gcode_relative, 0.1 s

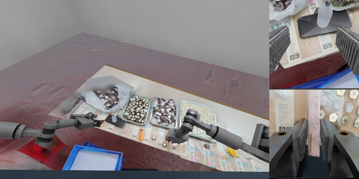R 338 -245 74, 16 -4 -99, -23 -97 0, 16. L 457 239 146, 52 -38 -77, -58 -81 0, 56. Base. Camera 59 -3 870, 68 0 -73, 1 -100 1

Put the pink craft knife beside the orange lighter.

T1 G91 G1 X7.2 Y24.4 Z-0.2 A0.0 B0.0 C0.9 S10.1
T2 G91 G1 X0.0 Y0.0 Z0.0 A0.0 B0.0 C0.0 S58.3
